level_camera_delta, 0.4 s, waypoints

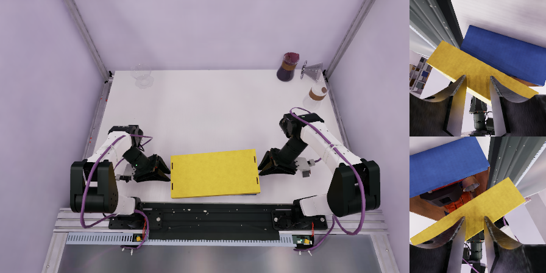R 194 833 325, -40 85 -34, -1 -37 -93, 23. L -163 872 321, 47 83 -30, 1 34 94, 30. Camera 966, -2 87 49, 100 2 0

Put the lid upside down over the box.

R502494506493502506501 L532479508491495484499
